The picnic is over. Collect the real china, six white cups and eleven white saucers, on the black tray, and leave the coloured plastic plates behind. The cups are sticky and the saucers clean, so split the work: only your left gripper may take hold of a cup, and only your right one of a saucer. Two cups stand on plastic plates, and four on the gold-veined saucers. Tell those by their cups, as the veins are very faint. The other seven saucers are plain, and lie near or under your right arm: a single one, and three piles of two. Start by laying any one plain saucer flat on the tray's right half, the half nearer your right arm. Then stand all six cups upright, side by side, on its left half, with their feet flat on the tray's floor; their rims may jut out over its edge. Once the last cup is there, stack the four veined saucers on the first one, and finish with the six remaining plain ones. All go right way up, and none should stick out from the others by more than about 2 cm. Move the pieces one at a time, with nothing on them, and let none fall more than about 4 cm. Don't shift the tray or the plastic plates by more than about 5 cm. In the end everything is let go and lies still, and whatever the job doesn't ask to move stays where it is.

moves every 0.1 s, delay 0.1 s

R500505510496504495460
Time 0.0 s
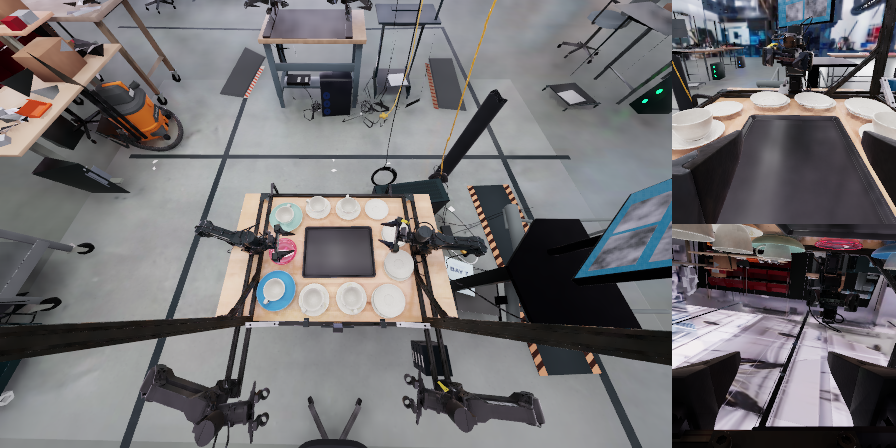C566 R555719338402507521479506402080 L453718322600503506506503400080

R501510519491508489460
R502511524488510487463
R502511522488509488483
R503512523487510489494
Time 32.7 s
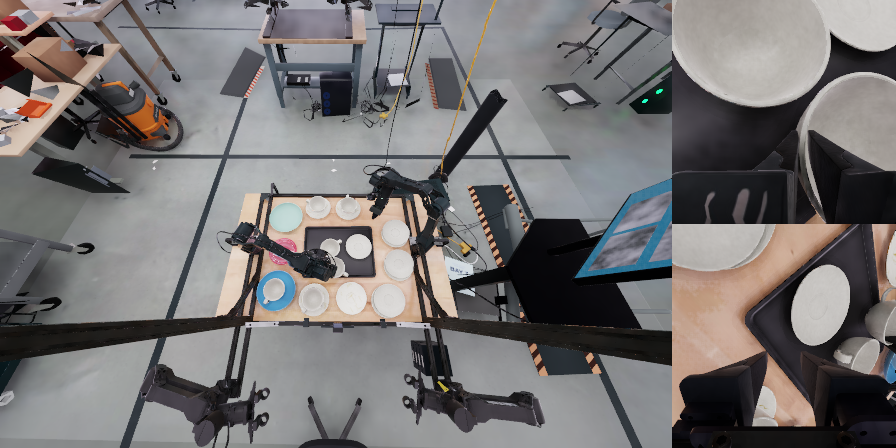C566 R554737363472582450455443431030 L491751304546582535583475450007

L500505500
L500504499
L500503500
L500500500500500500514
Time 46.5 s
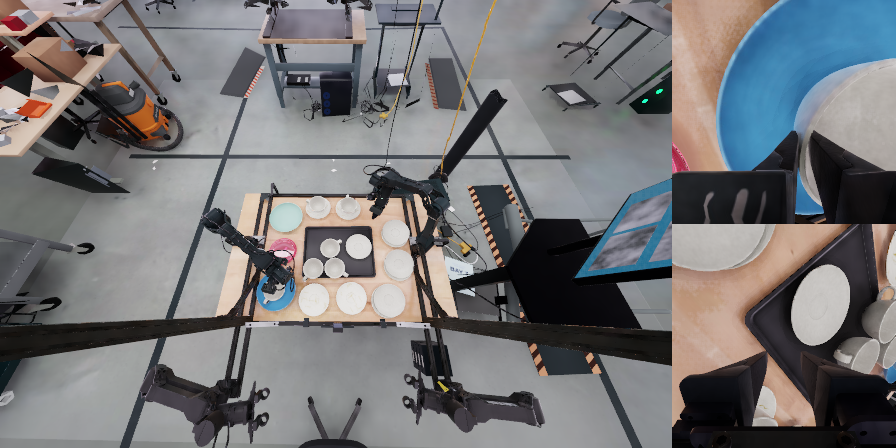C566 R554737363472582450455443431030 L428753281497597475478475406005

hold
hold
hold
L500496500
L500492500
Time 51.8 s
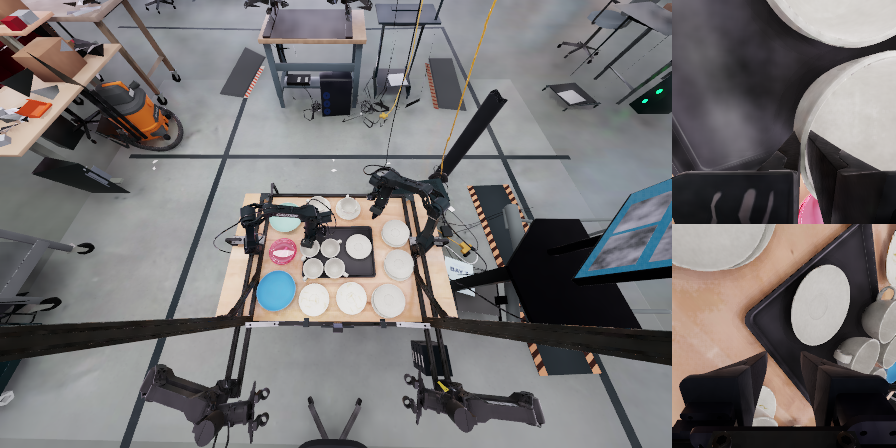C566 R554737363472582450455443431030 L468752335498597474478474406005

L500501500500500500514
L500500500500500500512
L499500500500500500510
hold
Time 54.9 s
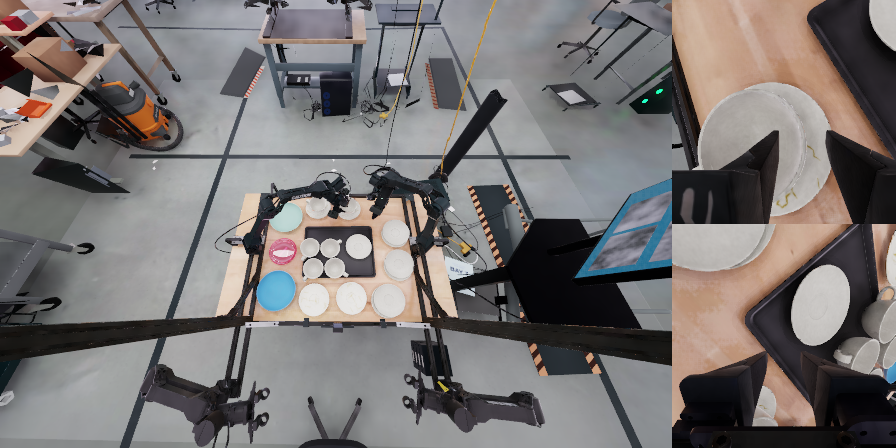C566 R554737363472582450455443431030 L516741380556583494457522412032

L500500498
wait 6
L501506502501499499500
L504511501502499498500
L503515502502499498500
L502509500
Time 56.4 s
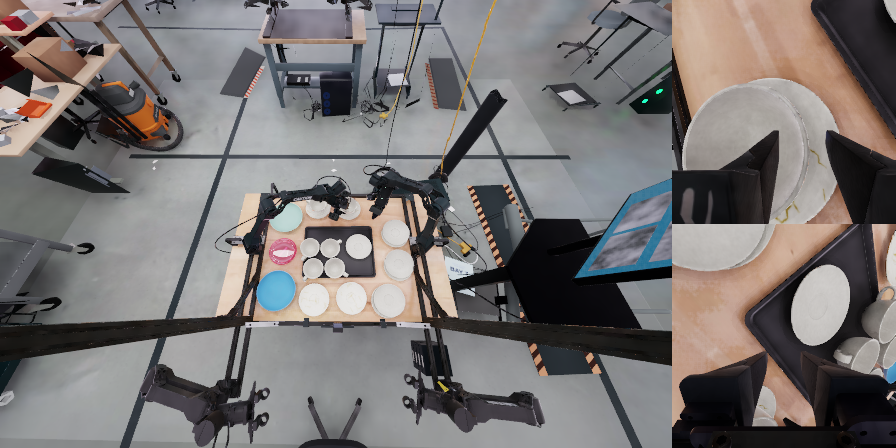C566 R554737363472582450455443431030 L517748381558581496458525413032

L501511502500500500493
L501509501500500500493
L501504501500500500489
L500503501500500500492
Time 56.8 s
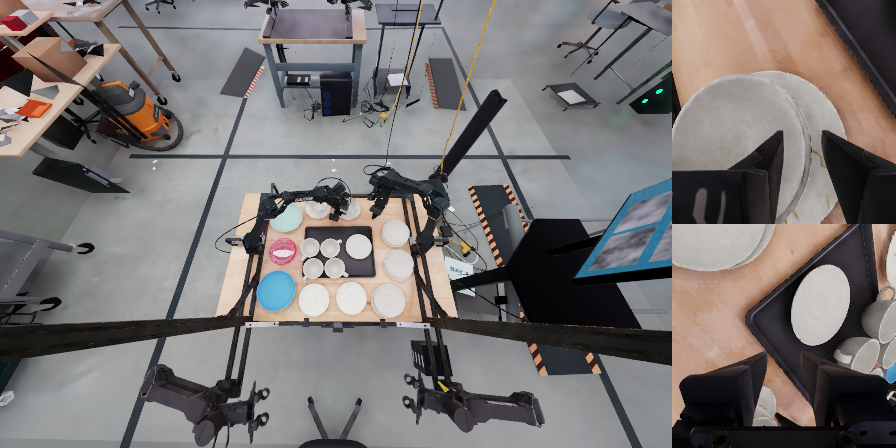C566 R554737363472582450455443431030 L518752381558581496459525413023

L500502500500500500477
L500501500500500500481
L500500500500500500493
L500500501500500500494
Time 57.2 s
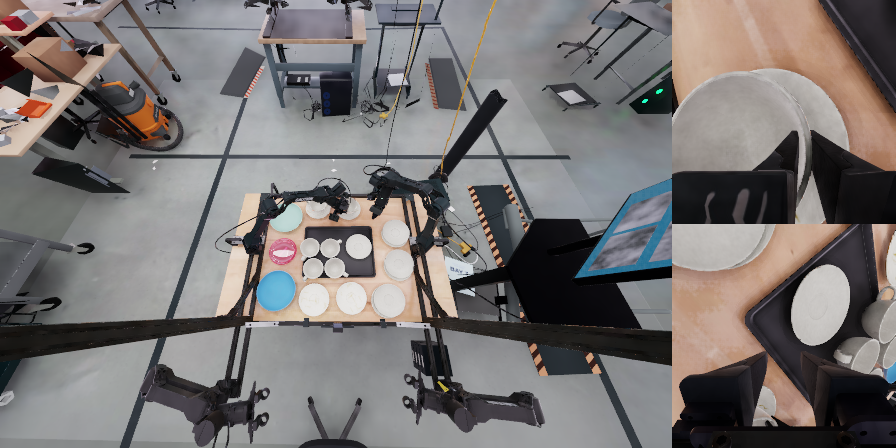C566 R554737363472582450455443431030 L518752381558581496459525413007

L501500500500500500494
L500495500
L500493499
L501482500
L501473500
L497467499
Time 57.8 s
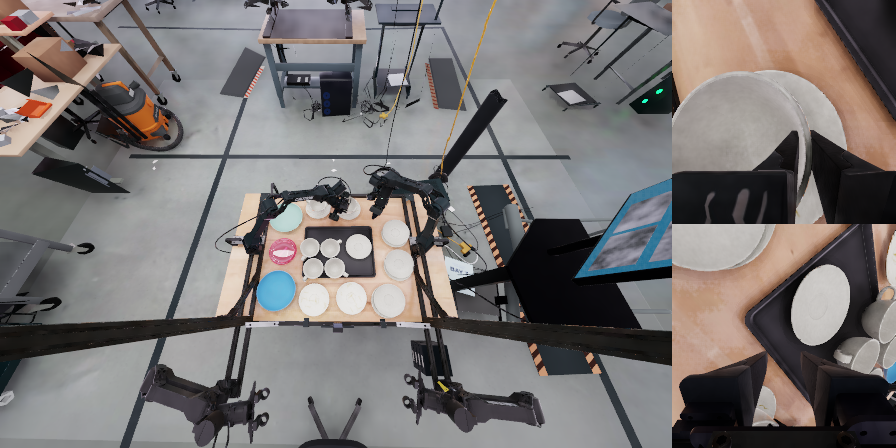C566 R554737363472582450455443431030 L518747381557582496458524412007

L493467498
L495480498
L499491500
L501498500
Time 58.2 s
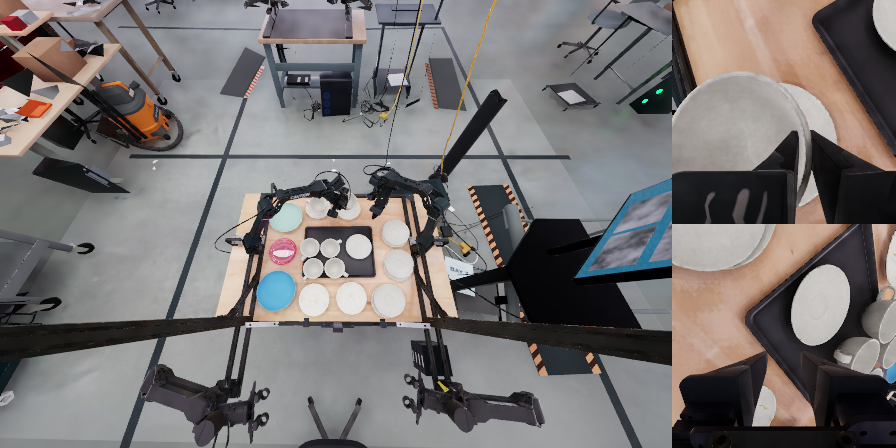C566 R554737363472582450455443431030 L516739381558582496458525412007

hold
L500497501
L500498499
L500499501
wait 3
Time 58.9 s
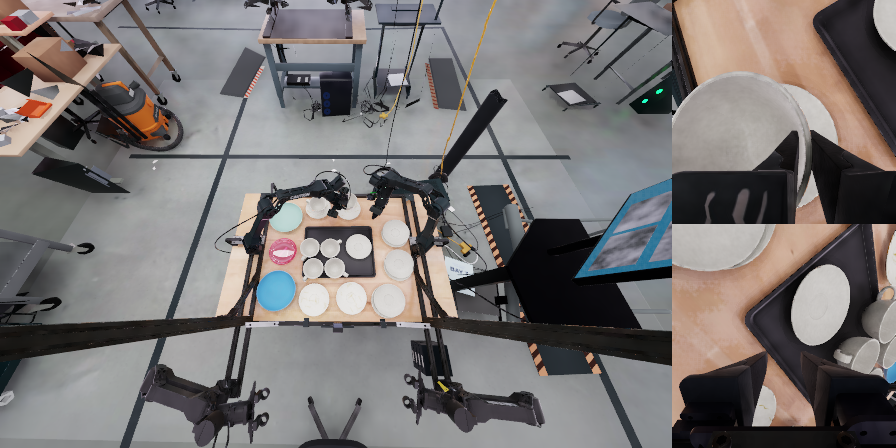C566 R554737363472582450455443431030 L516739381558582496459525412007

hold
L497502494500502500494
L490505482500509502494
L480508465500518503494
L471510450500526503494
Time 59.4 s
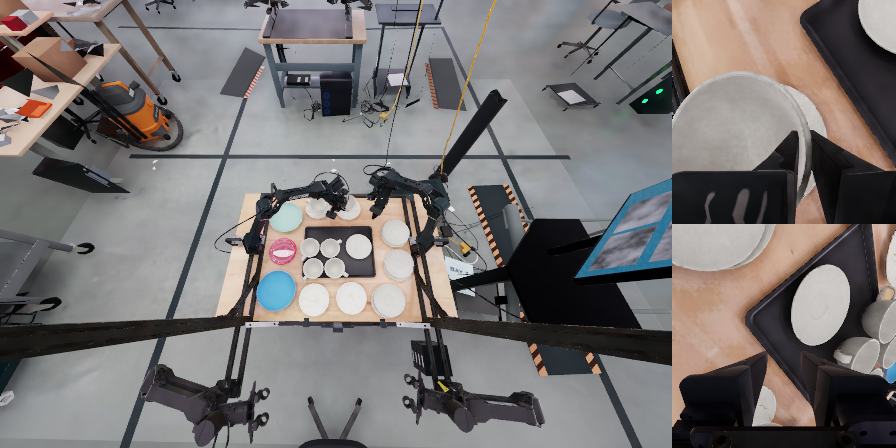C566 R554737363472582450455443431030 L512740374555583489448524418007

L463512443500529502494
L459511444499530501494
L460510448498527500494
L466507458498521499494
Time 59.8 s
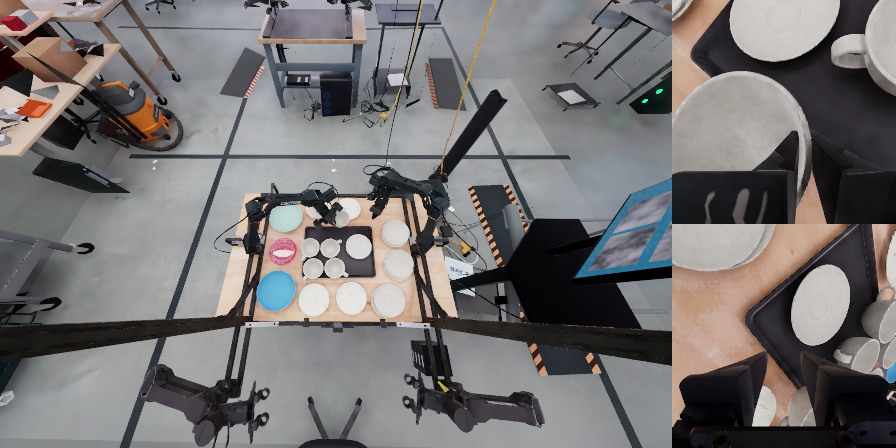C566 R554737363472582450455443431030 L497743352545583467420522445007

L478505473499514499494
L490502489499506500494
L498500498
hold
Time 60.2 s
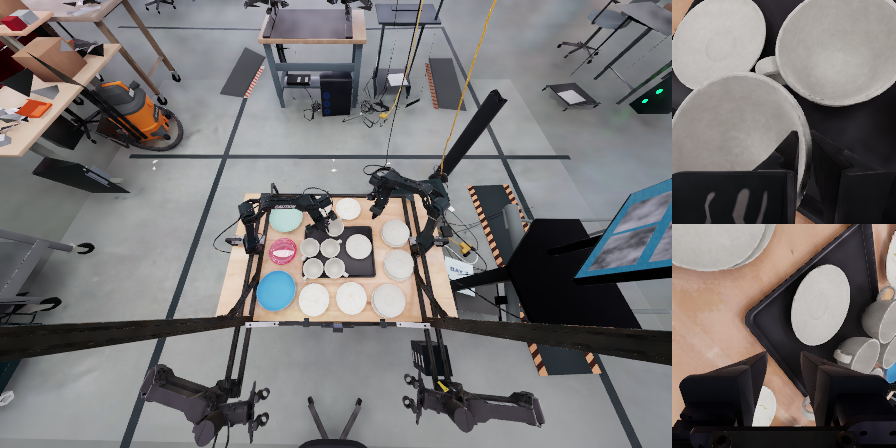C566 R554737363472582450455443431030 L491745345542582461414522454007

hold
hold
L501504499501500498494
L501509498502500497494
L500511499
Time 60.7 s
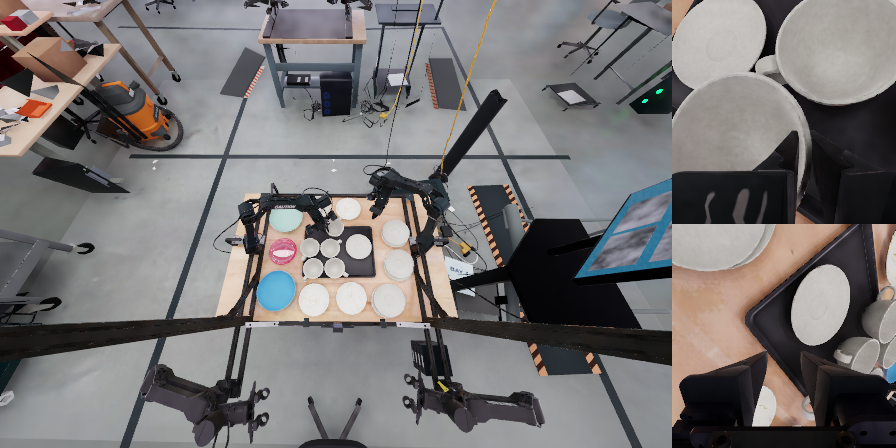C566 R554737363472582450455443431030 L491746345544581462414524454007

L499510500
L500508500
L500508500
L500508501
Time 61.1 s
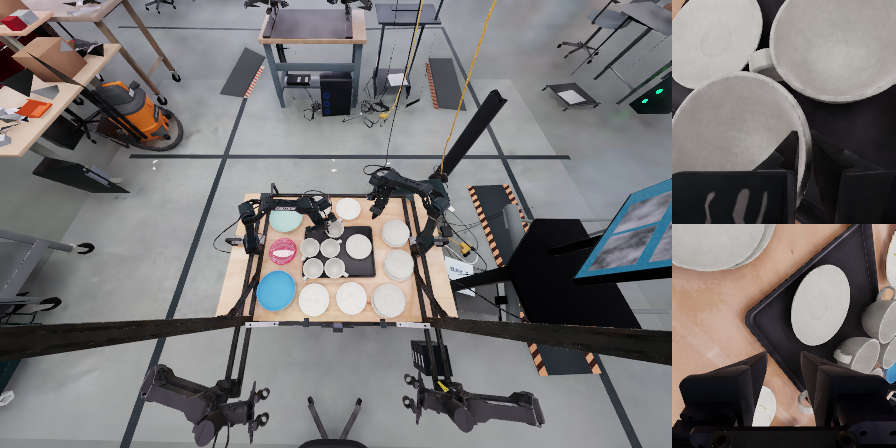C566 R554737363472582450455443431030 L491749345544581462415525455007

L500508500
L499507500
L499506500
L499505500
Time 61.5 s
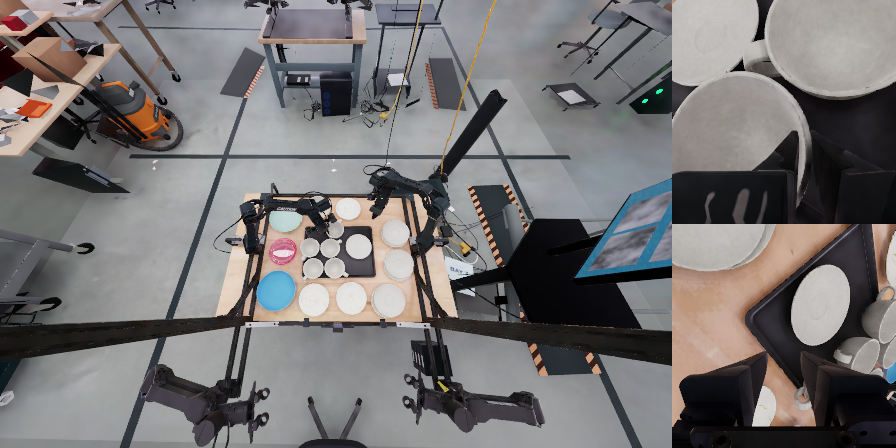C566 R554737363472582450455443431030 L491752345544581462415525454007

L500503500
L500502499500500501514
L500501500500500500510
L500500501500500500507
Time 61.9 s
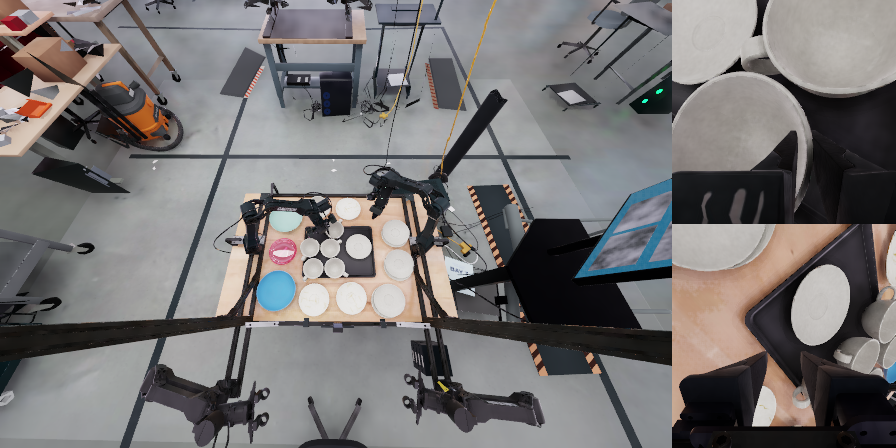C566 R554737363472582450455443431030 L492752345544581462415525455017

hold
hold
hold
L498494499
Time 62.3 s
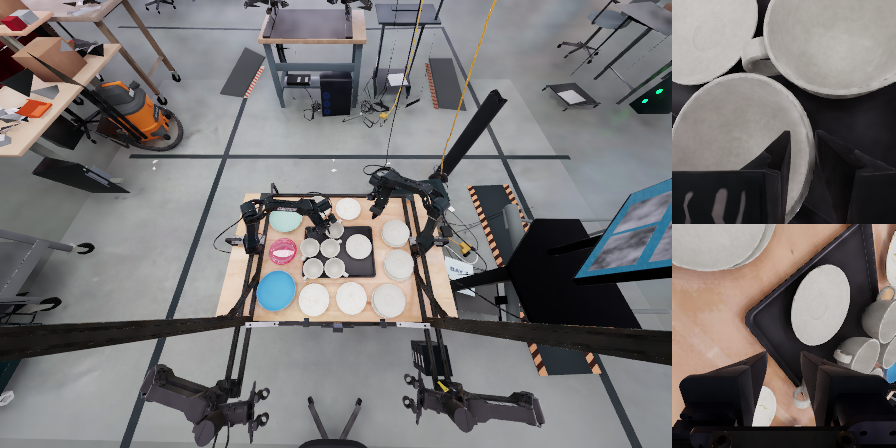C566 R554737363472582450455443431030 L492752345544581462415525454017

L497488497
L495479497
L494475498
L497475498500500500515
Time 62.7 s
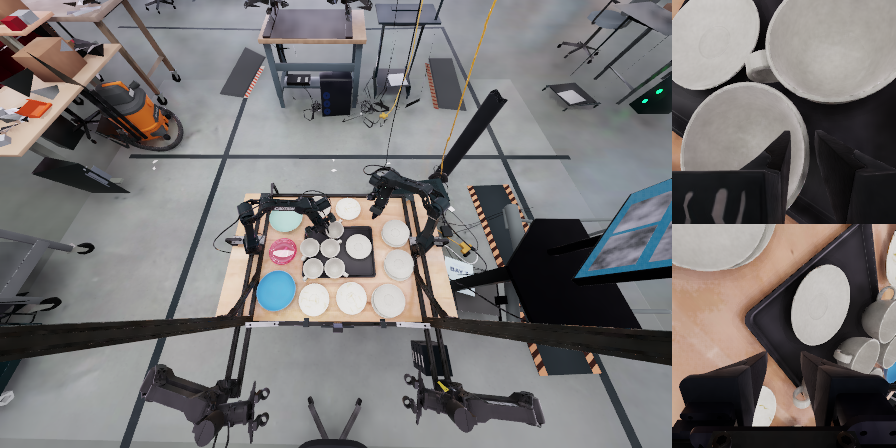C566 R554737363472582450455443431030 L490745344544581462414525455017

L499479500500500500515
L501487501501500499510
L500496500
hold
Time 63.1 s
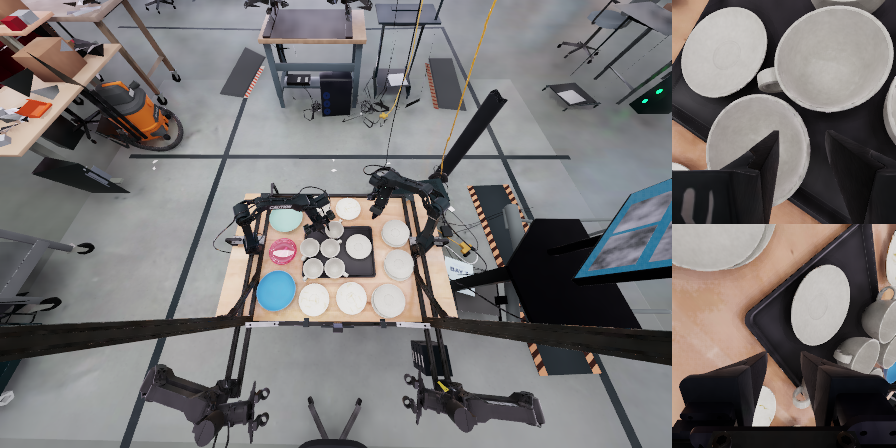C566 R554737363472582450455443431030 L490740344544581462415526455032

hold
hold
L496500513501496502500
L483503544505485506500
L464503577510473510500
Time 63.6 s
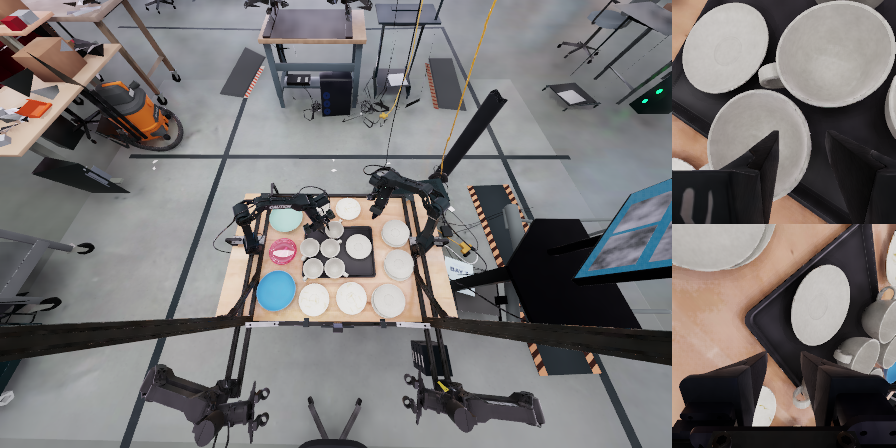C566 R554737363472582450455443431030 L488740350544583467417524449032

L448504591513467513500
L443502580511470512500
L457500552507479508500
L480500521503491504500
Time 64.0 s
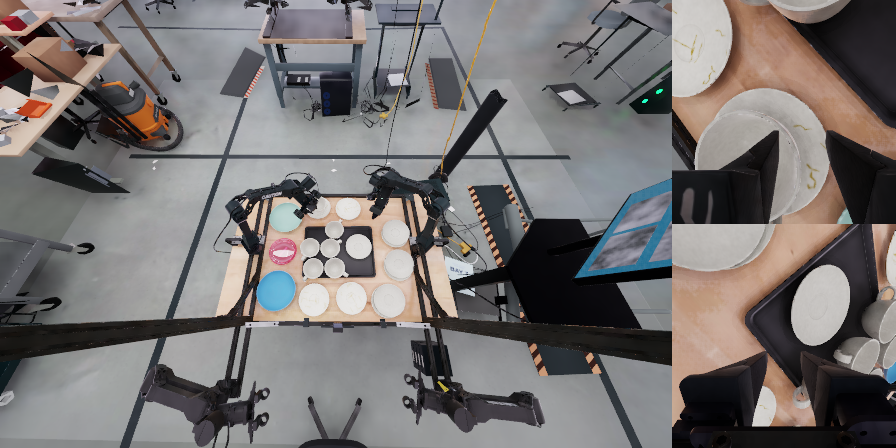C566 R554737363472582450455443431030 L467741382537593498440522423032

L496500503
hold
hold
hold
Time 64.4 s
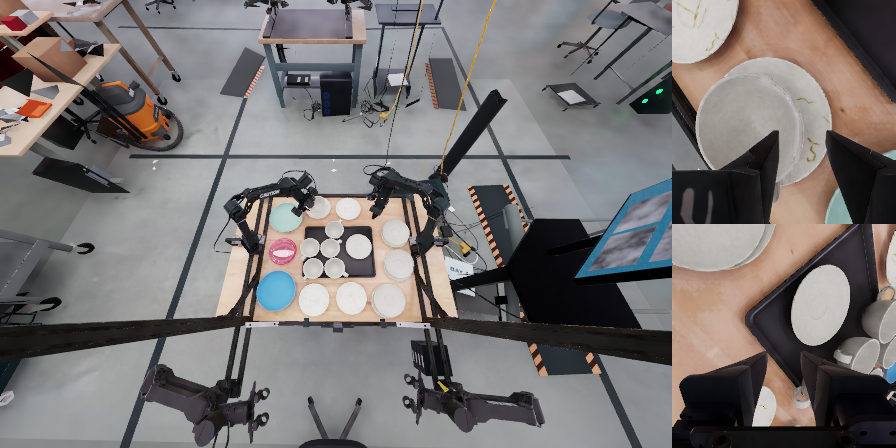C566 R554737363472582450455443431030 L466741382536593499440522423032

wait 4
L502506501
L503512502501499499500
L503515501502499498500
L502510501
L502508501
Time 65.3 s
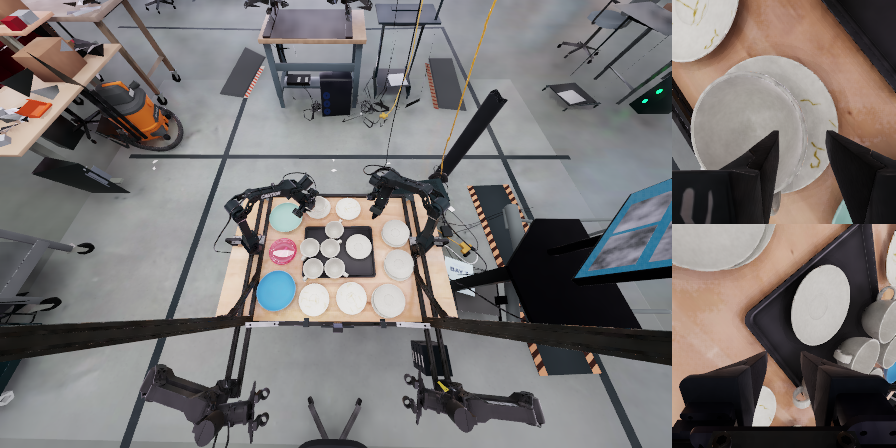C566 R554737363472582450455443431030 L467745383538592501441525423032

L501511502
L501514502
L501514502
L501511502500500501493
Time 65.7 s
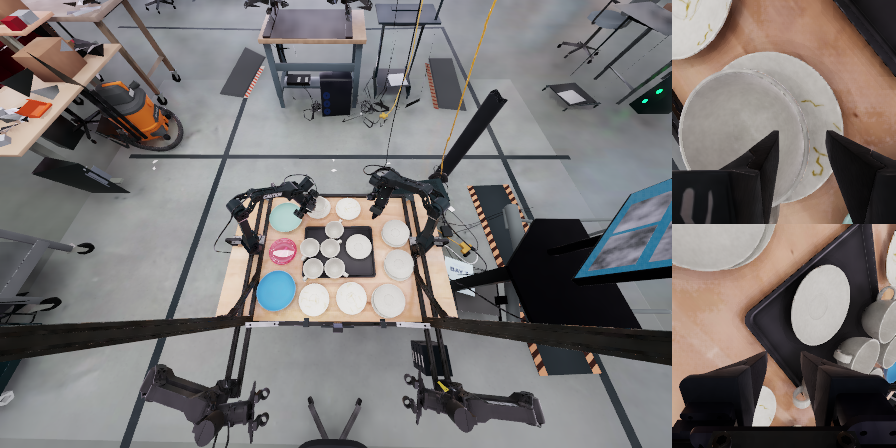C566 R554737363472582450455443431030 L468750384538592501441525423032

L501509502500500501493
L501505501500500500489
L500503500500500500492
L500501499500500500477
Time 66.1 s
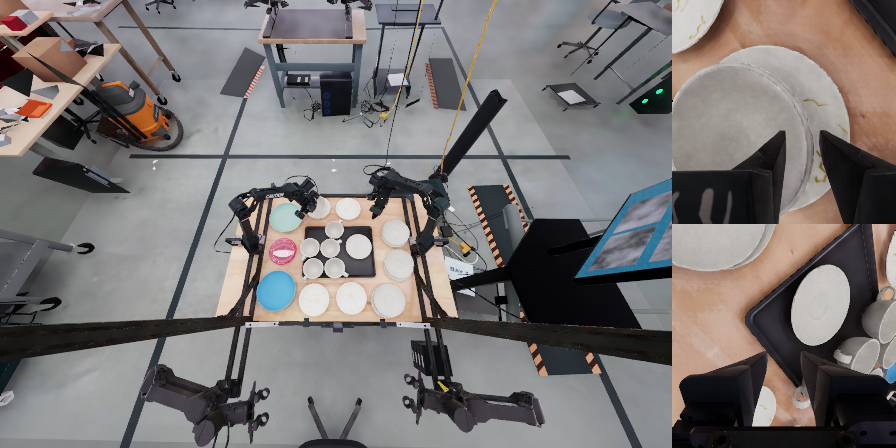C566 R554737363472582450455443431030 L468752384537593501441525423019

L500500499500500500481
L500500500500500500493
hold
hold
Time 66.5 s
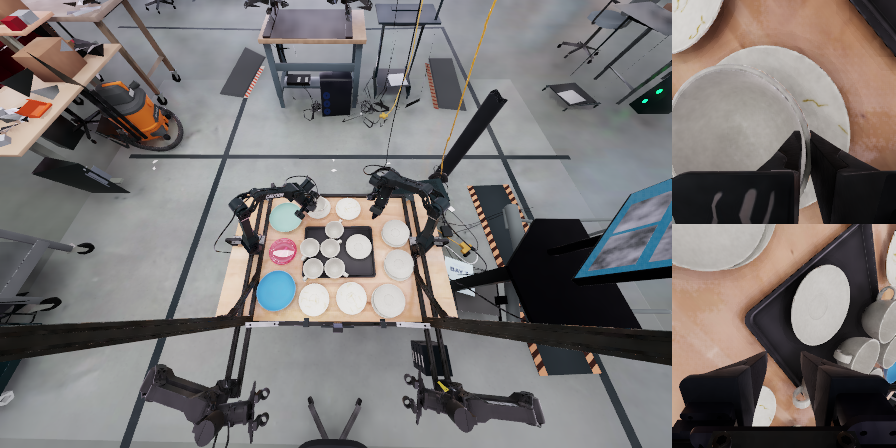C566 R554737363472582450455443431030 L468752384537593501441525423004

hold
L500497499
L500492500
L500478500
L501466500
L501459501
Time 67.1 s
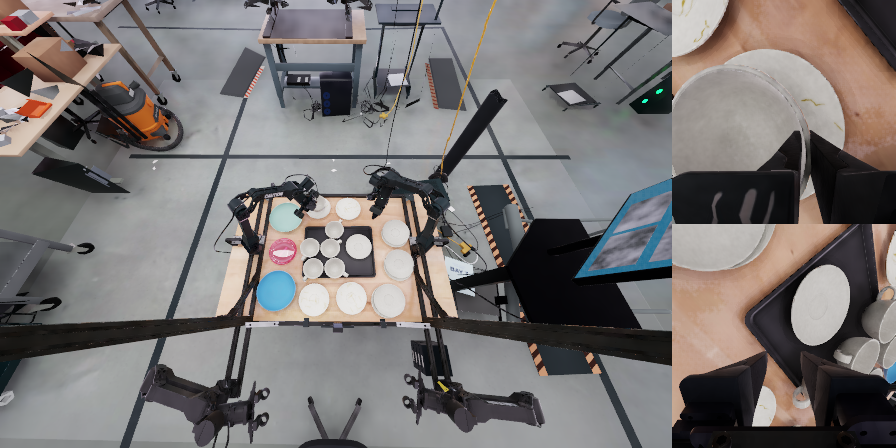C566 R554737363472582450455443431030 L468745384537593501441524423004

L501459501
L501476501
L501491501
hold
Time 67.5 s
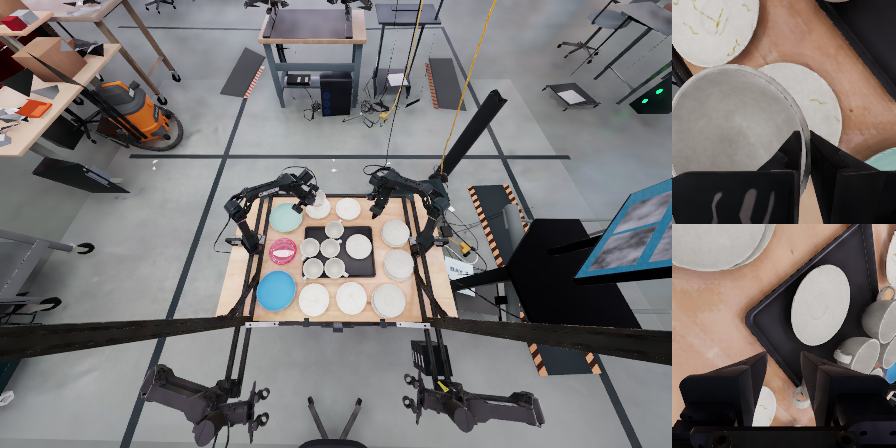C566 R554737363472582450455443431030 L468735384537593501441524423004

hold
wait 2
L501501491500503500497
L502507467499510500497
L501512440499518500497
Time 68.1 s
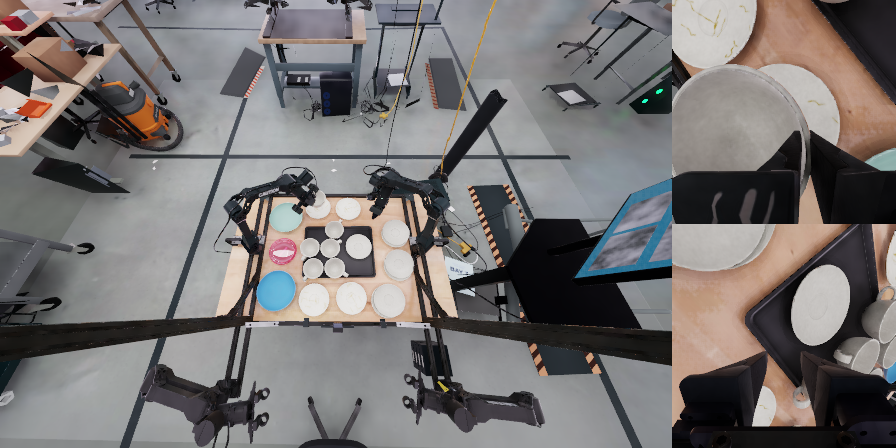C566 R554737363472582450455443431030 L468736380537593499438524425004

L496518423499524501497
L489520421499525501497
L484520434499522501497
L487513458500514500497
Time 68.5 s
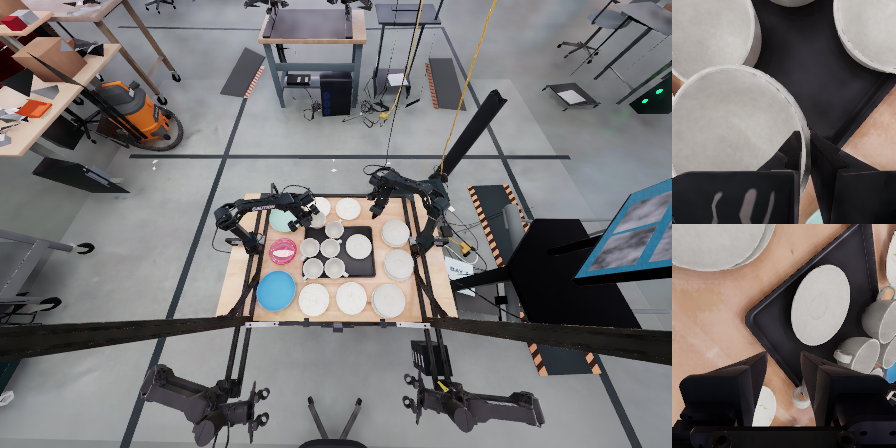C566 R554737363472582450455443431030 L465743349533593485417522449004

L494505483500506500497
L499500497
hold
hold
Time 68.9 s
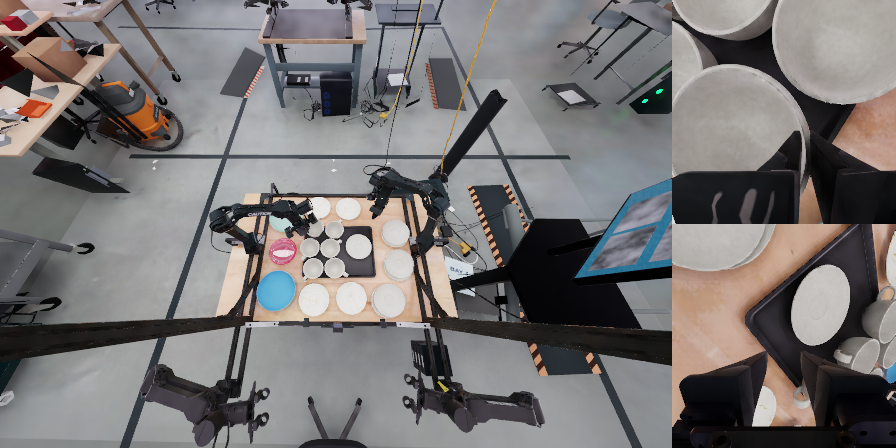C566 R554737363472582450455443431030 L463744345532593484414522454004

hold
L500504501501500499497
L500510501502500498497
L500512500
L500510500
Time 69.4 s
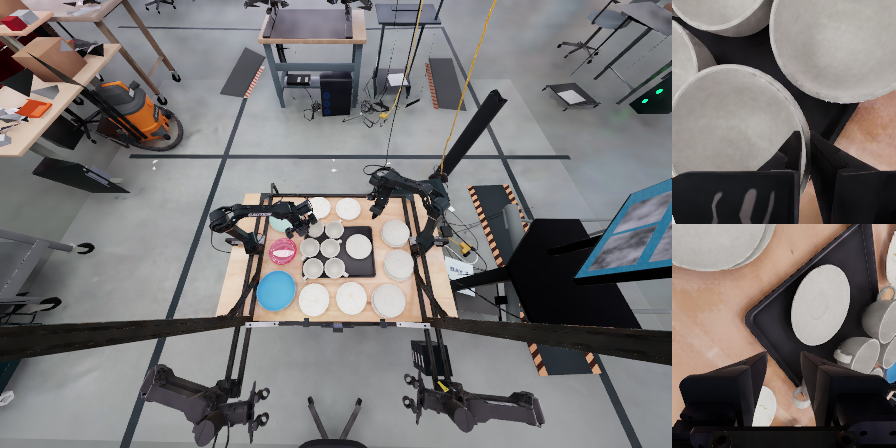C566 R554737363472582450455443431030 L463747346534593486414524454004

L500509500
L499509500
L499508500
L500508500
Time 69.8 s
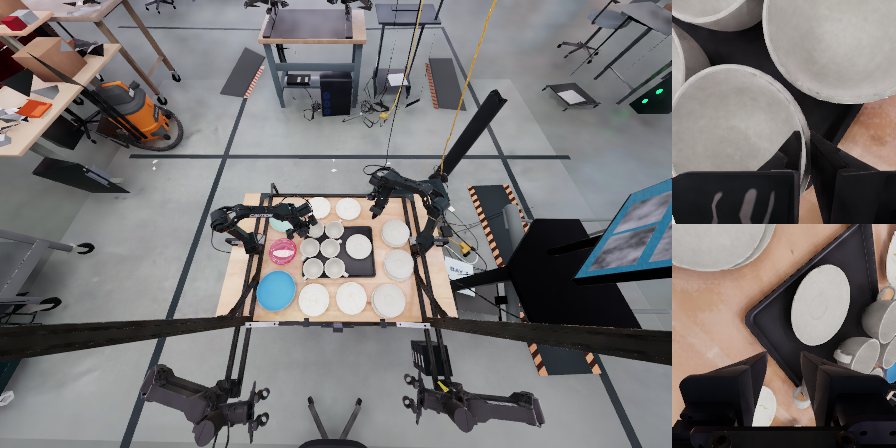C566 R554737363472582450455443431030 L463751345534593486414524454004

L500507500
L500506500
L499504500
L499502500
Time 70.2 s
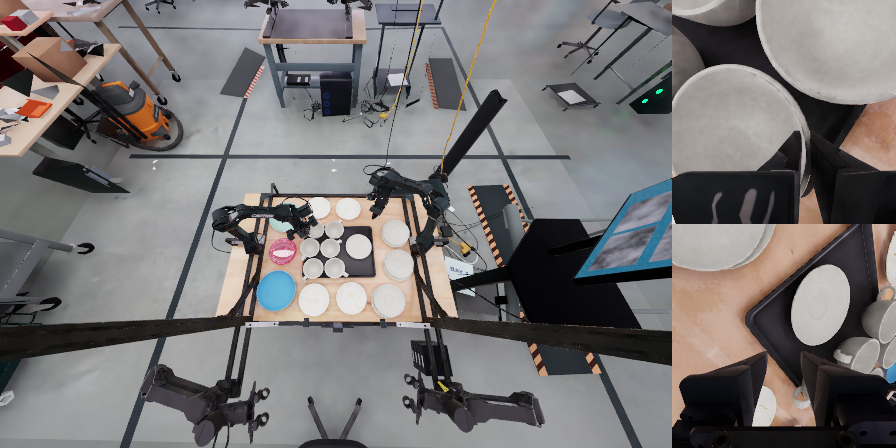C566 R554737363472582450455443431030 L463753345534593486414524454004

L499501500500500501514
L500501500500500501513
L500500500500500500510
hold
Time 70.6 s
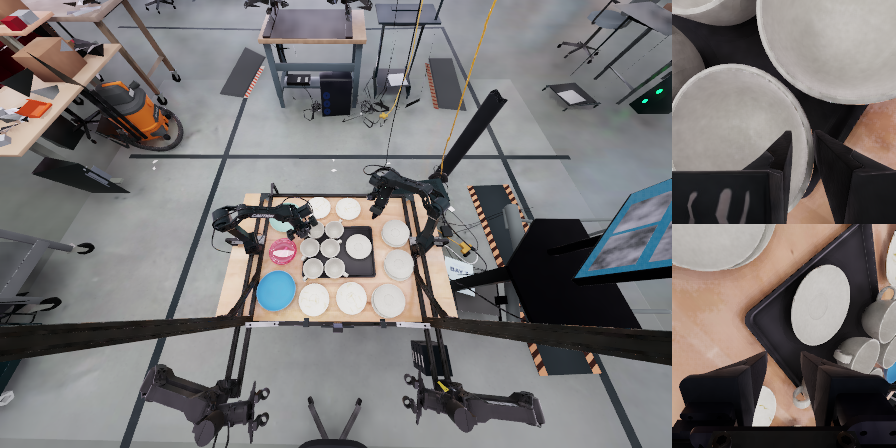C566 R554737363472582450455443431030 L464753345534593486414524454016

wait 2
L499494499
L497488499
L496479498500500500505
L494475497500500500505
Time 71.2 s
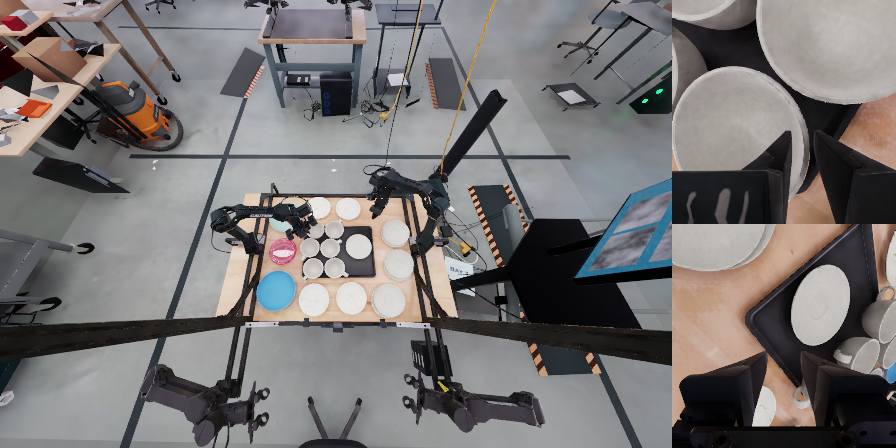C566 R554737363472582450455443431030 L463749345534593486414524454017

L497475498500500500515
L499479500501500500513
L500488500501500500507
L500496501
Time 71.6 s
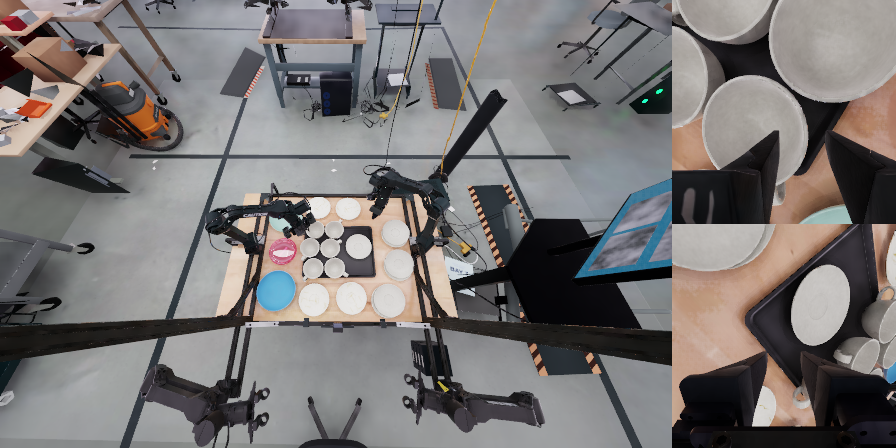C566 R554737363472582450455443431030 L462740344534593486414524455032

hold
hold
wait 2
L499498500498499499500
L496494502494495497500
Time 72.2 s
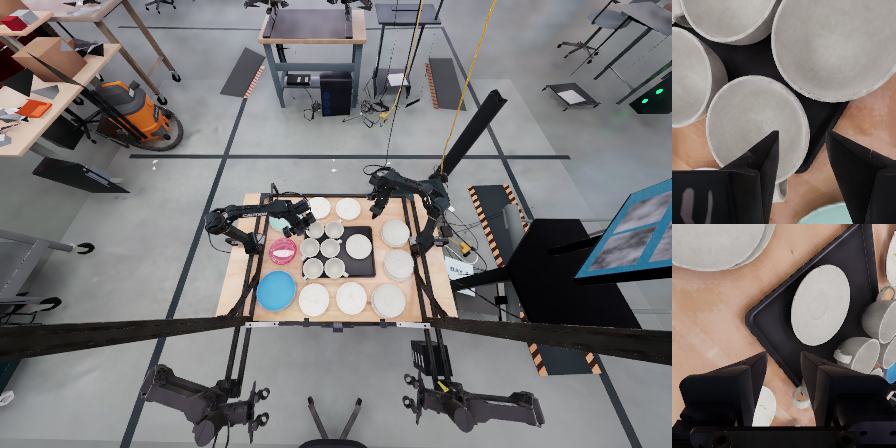C566 R554737363472582450455443431030 L462740345534593486414524454032

L494488505488490495500
L492481508483486493500
L491474510479482490500
L490468510477480488500
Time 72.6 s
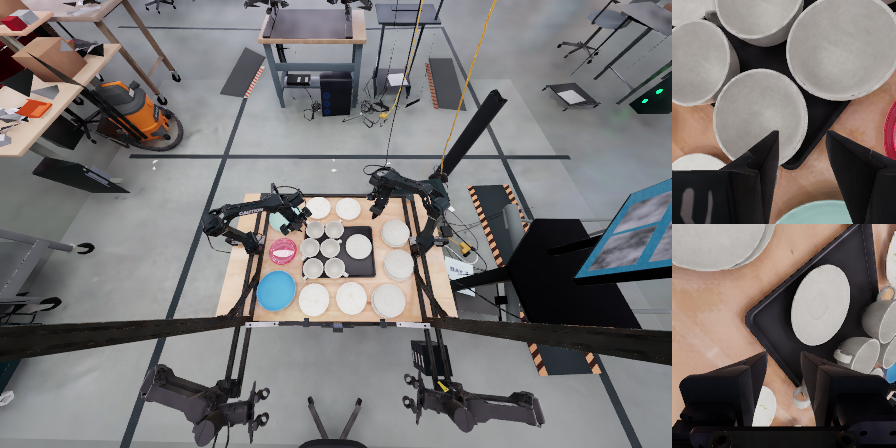C566 R554737363472582450455443431030 L459733348546585474427520435032

L489463511477480486500
L488459511477480484500
L487459512479481484500
L488461511481483484500
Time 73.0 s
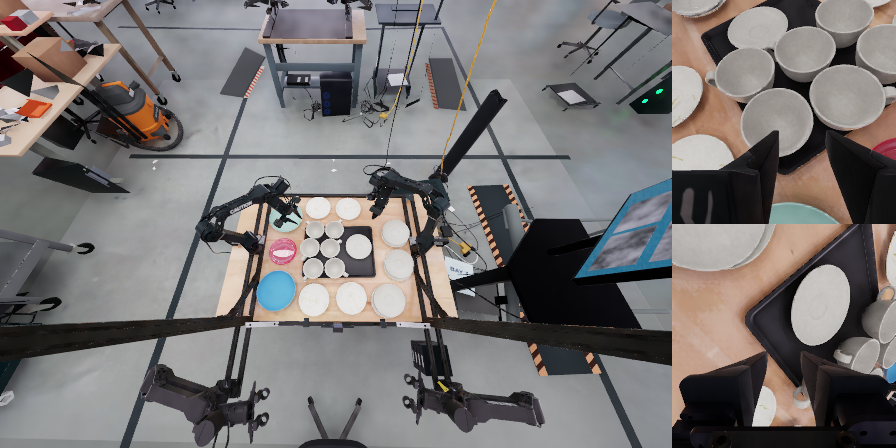C566 R554737363472582450455443431030 L454718353571563468453508412032

L489465509485486486500
L491473507489489489500
L494483504493494493500
L498494502497497497500
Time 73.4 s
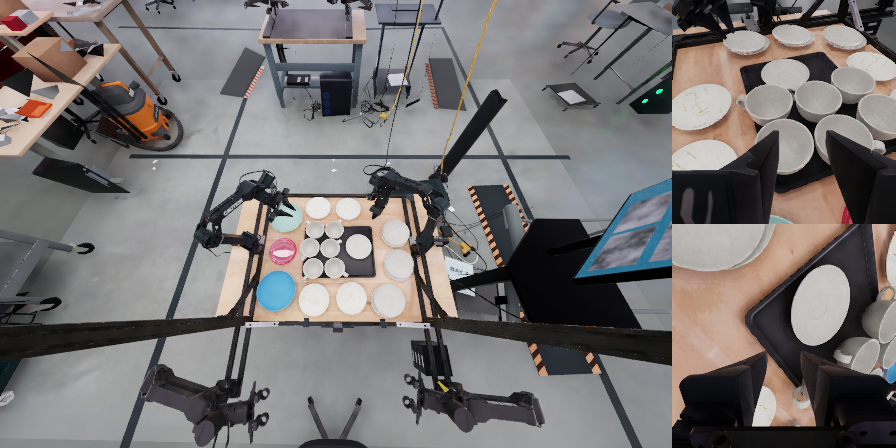C566 R554737363472582450455443431030 L450706356584546472469499405032

hold
hold
hold
hold
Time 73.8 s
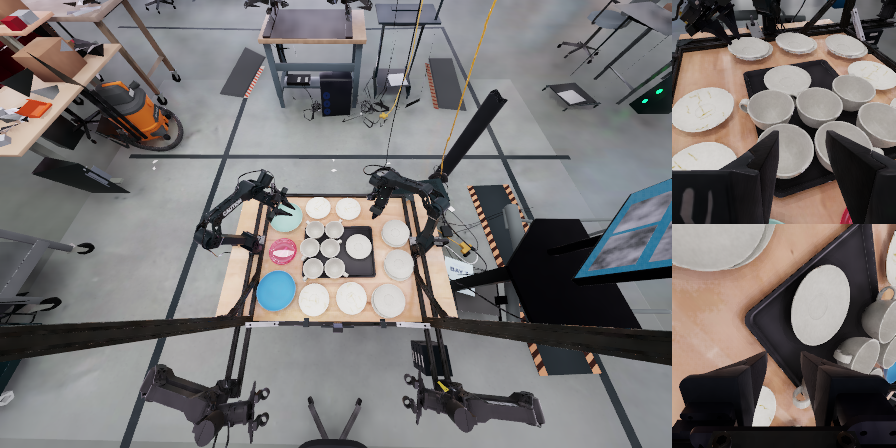C566 R554737363472582451455443431030 L450706356585545472469499405032

R500502502500501500500
R496505507501505500500
R493510512501510499500
R490515518501515499500
R488518523502519499500
R486519527502523499500
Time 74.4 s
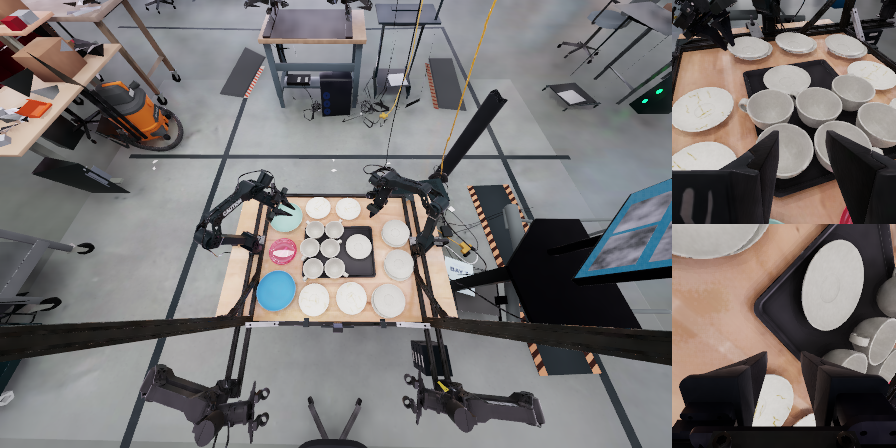C566 R551742369464584458442445440030 L450706356585545472469499405032

R485520530501525499500
R485519531500526500500
R486518531499525501500
R487515530499525502500
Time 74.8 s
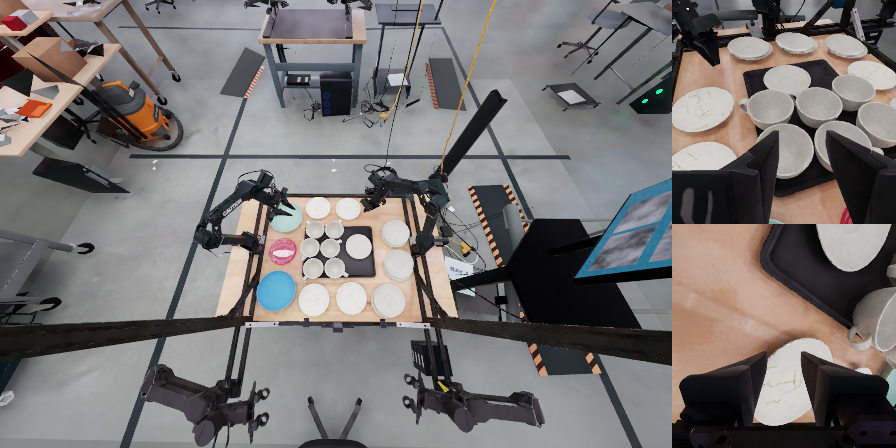C566 R545750382452584474424446464030 L450706356585545472469499405032

R489513529499524503500
R491510525499521504500
R493509521498517503500
R495506515498512503500
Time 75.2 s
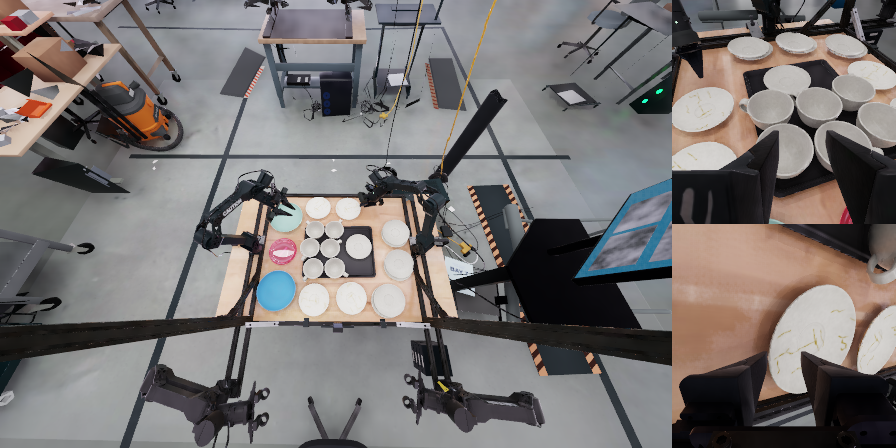C566 R541754392443582489419442488030 L450706356585545472469499405032

R497503509499507502500
R499502503500503501500
hold
hold
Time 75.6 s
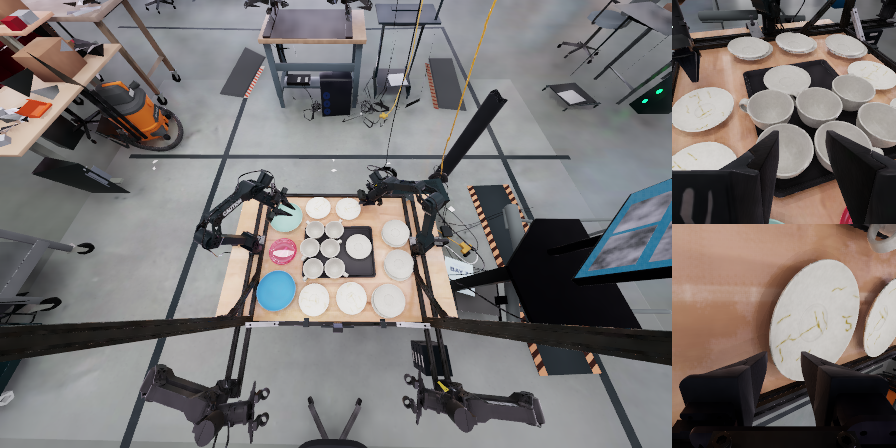C566 R540755394441581492420441494030 L450706356585545472469499405032

hold
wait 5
R501507499
R501513500
R500515500
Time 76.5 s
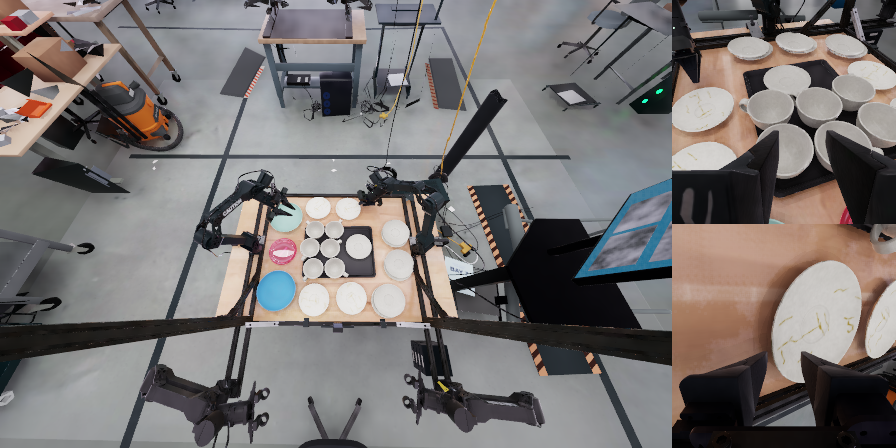C566 R540757394441581492420441494030 L450706356585545472469499405032

R499515500
R493511499
R488508498
R488506499500500500490
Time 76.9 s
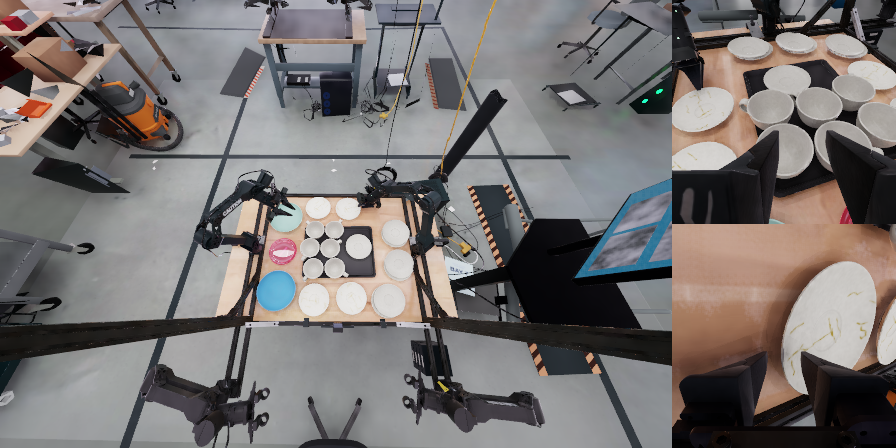C566 R538762393441581492420441493030 L450706356585545472469499405032

R491506501500500500490
R497505501500500500483
R501504500500500500488
R504503500500500499484
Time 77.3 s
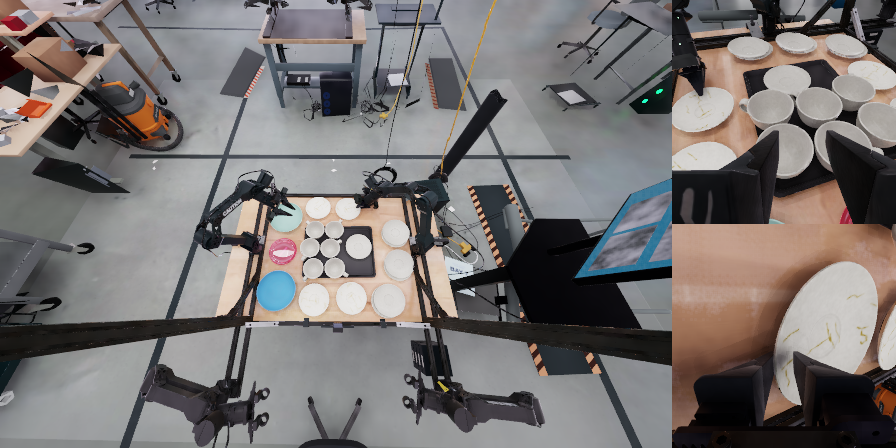C566 R536764393441581492420441494012 L450706356585545472469499405032

R502502500500500500489
R501494501500500500490
R501488500500500500490
R508473501
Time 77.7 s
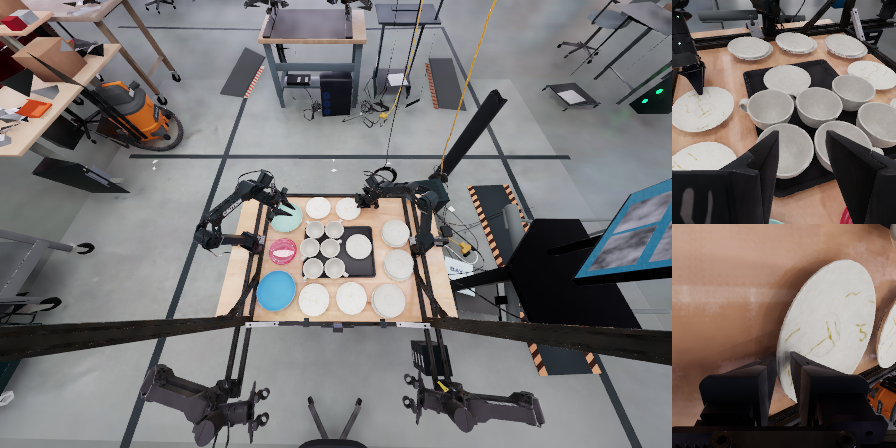C566 R536762394441580492420440494009 L450706356585545472469499405032

R515463502500500500492
R519458503500500500494
R519458503
R518457503
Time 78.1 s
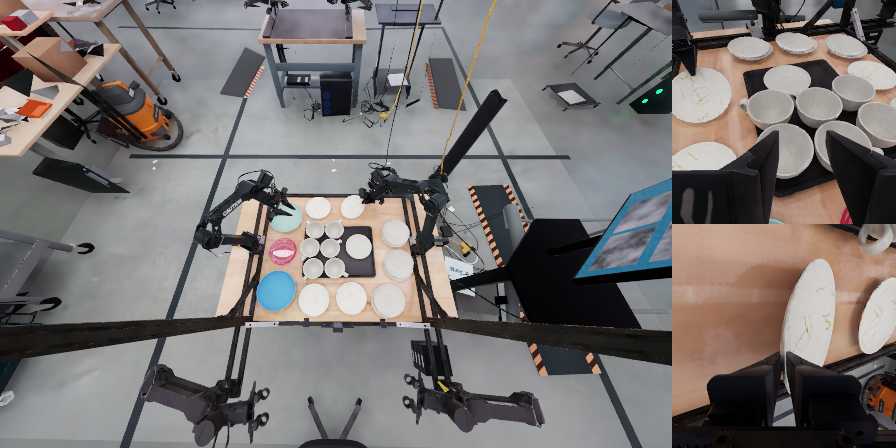C566 R544747395442581492419442495003 L450706356585545472469499405032

R517456503
R510474501
R503490501
hold
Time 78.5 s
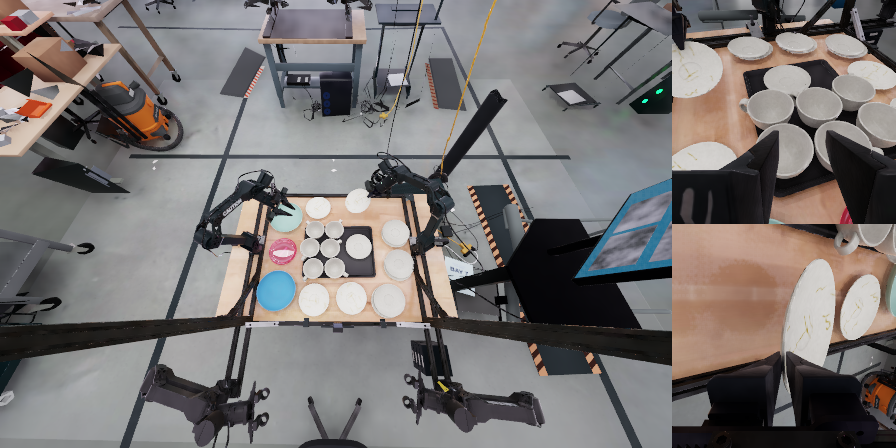C566 R548736395442581492419441494003 L450706356585545472469499405032

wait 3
R499501497500498500498
R498506488499493500498
R498512477498486500498
R499517466497480502498
R499518458496476504498
